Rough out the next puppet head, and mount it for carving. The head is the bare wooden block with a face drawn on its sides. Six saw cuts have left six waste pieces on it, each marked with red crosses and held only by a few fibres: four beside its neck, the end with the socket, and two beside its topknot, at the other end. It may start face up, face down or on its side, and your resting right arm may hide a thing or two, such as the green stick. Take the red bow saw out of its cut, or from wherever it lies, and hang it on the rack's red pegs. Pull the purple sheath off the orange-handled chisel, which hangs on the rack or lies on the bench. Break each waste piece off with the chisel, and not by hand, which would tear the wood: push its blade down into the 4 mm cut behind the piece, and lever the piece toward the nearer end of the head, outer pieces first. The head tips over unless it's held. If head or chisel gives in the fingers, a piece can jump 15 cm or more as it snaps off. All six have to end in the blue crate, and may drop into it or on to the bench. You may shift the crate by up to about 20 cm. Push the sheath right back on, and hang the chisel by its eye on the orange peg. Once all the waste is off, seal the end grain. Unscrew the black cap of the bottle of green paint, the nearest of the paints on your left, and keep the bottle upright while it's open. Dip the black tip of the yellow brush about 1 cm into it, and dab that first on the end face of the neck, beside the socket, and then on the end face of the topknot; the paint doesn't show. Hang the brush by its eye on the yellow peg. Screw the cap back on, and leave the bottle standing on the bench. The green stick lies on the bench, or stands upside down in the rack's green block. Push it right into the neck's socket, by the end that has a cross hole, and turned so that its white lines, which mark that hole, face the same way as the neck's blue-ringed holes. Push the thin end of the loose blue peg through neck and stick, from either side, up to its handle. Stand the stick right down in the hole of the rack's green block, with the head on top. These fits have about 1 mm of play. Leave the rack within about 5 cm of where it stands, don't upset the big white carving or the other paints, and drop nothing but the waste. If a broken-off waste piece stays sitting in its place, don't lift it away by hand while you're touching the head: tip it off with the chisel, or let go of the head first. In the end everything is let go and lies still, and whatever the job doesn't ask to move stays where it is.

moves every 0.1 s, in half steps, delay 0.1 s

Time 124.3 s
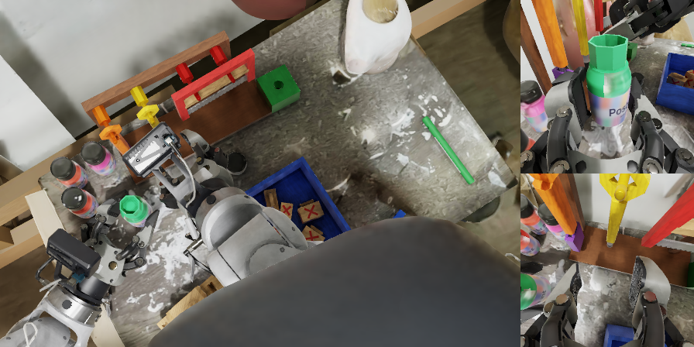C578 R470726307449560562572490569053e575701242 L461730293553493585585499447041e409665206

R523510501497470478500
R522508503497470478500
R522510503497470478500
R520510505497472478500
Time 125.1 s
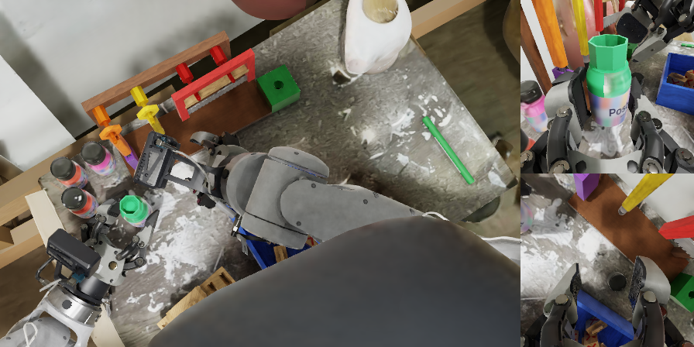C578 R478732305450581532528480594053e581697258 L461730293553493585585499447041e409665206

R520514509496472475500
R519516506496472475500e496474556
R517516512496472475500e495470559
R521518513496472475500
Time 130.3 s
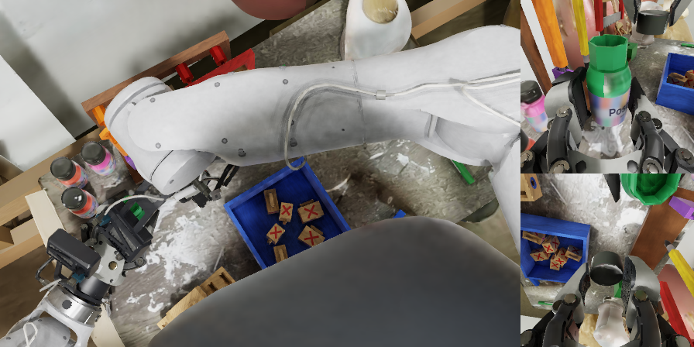C578 R477719293499600498430501571034e553643300 L461730293553493585585499447041e409665206

R446464479502486501490
R448476478502486501490
R455482483502490501490e452456479
R463486483500492500490e458450479
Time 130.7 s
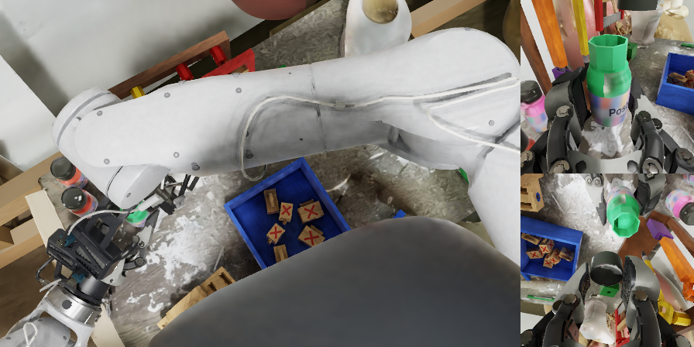C578 R467713289499600499423500564034e544637297 L461730293553493585585499447041e409665206

R473488497504492499490
R480492497
R485502495e481478487
R489508496500496500490e481478487
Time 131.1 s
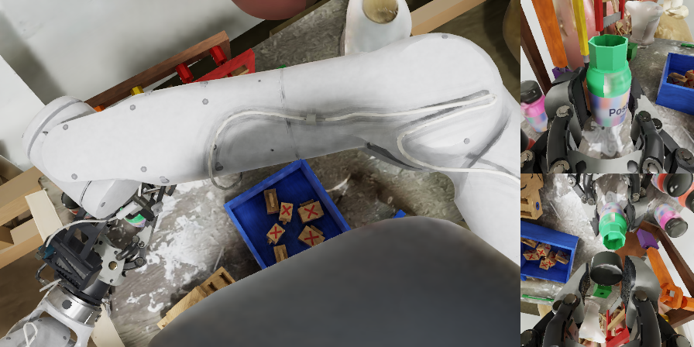C578 R461711287499600499420499560034e538631294 L461730293553493585585499447041e409665206

R491508501
R492508499
R491510495
R492512493498496499490
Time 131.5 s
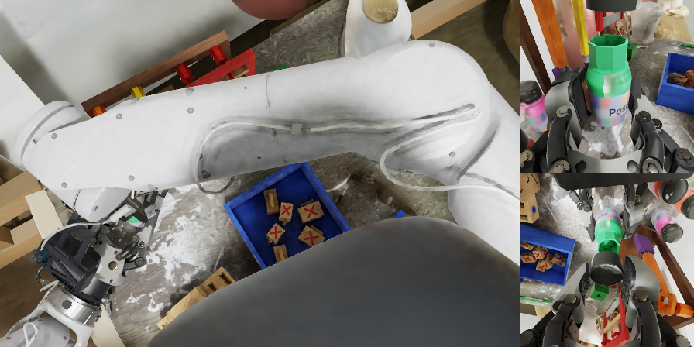C578 R459712287499600500419499559034e535629292 L461730293553493585585499447041e409665206

R494510494e488496492
R497506497e492492493 Le499504491
Le499504491
hold
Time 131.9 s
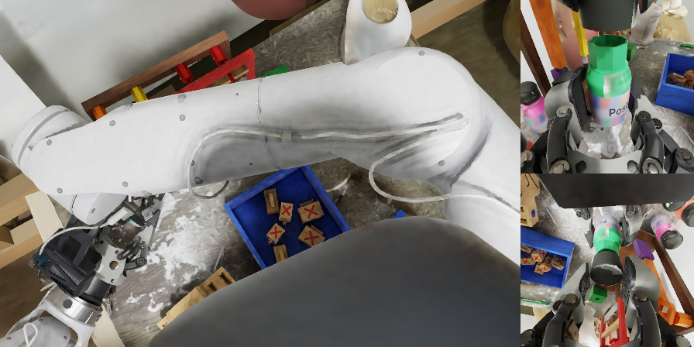C578 R458714286499600499418500558034e533629291 L462730293553493584585499447041e409666206

hold
hold
R499510502497500501490
R499520502494500504490
R502526501
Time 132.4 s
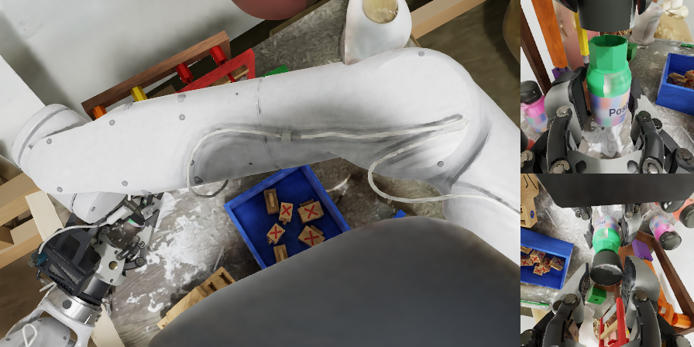C578 R458715286498600498418499558034e533629291 L461730293553493585585499447041e409666205

R504524499
R503518499
R502516501
R502516501
